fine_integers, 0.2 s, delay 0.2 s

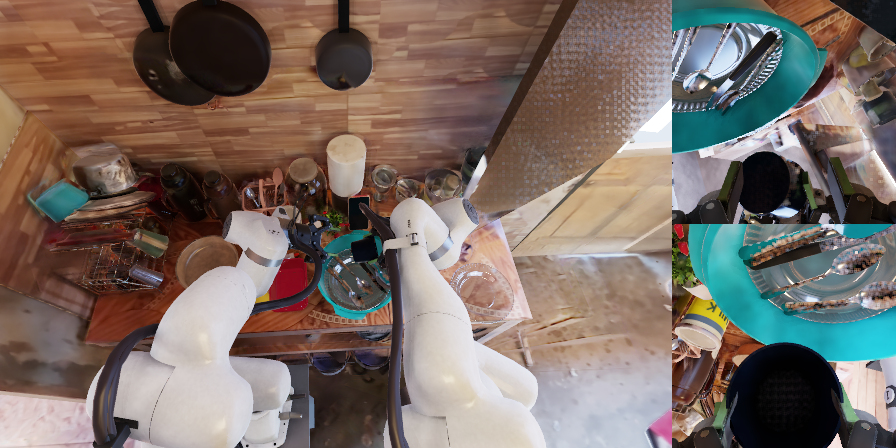R 353 -70 262, 12 63 -77, -96 -12 -25, 73. L 384 30 261, 13 -76 -63, 92 -15 37, 71. Camera -91 28 1210, 49 0 -87, -5 -100 -2
35309,-6970,26224,-19403,15681,4243,7346,38391,3012,26089,18683,13414,-4804,7109

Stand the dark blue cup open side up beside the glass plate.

30796,-11962,27587,-21012,16582,3832,3370,37744,354,25057,20846,13188,-4227,5789
